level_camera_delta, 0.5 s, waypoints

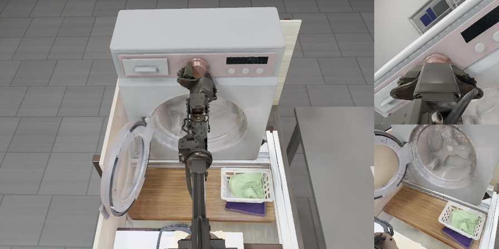R 3 500 523, 2 2 100, 80 59 -3, 45. Camera 927, -3 80 60, 100 4 0

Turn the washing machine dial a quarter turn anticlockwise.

R499501501498498427511
